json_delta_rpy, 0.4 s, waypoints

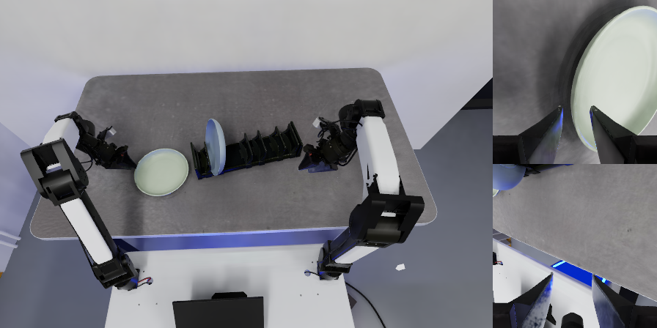R 246 -236 201, -5 57 -82, 7 -82 -57, 35. L 370 346 45, -6 -55 -83, -7 -83 56, 26. Camera -123 -50 870, 51 -2 -86, -5 -100 0

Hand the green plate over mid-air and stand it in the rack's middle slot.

{"right": {"position": {"x": 0.4, "y": -0.1, "z": -0.4}, "rotation": {"roll": -0.1, "pitch": 0.5, "yaw": -0.2}}, "left": {"position": {"x": 1.4, "y": -16.4, "z": -25.0}, "rotation": {"roll": 0.3, "pitch": -0.8, "yaw": 0.0}}}
